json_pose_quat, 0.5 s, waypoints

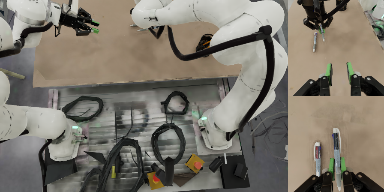R 505 -90 42, 2 -14 -99, -99 -14 0, 10. L 434 172 166, -4 -83 -56, -100 4 0, 29. Camera -153 -11 971, 28 -2 -96, -7 -100 0
{"right": {"position": [0.505, -0.090, 0.042], "rotation": [0.046, 0.752, -0.656, 0.052], "gripper": 0.010}, "left": {"position": [0.434, 0.172, 0.166], "rotation": [0.339, 0.611, -0.638, 0.323], "gripper": 0.029}}

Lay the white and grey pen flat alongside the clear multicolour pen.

{"right": {"position": [0.486, -0.060, 0.040], "rotation": [0.049, 0.717, -0.694, 0.047], "gripper": 0.000}, "left": {"rotation": [0.339, 0.612, -0.638, 0.322], "gripper": 0.028}}
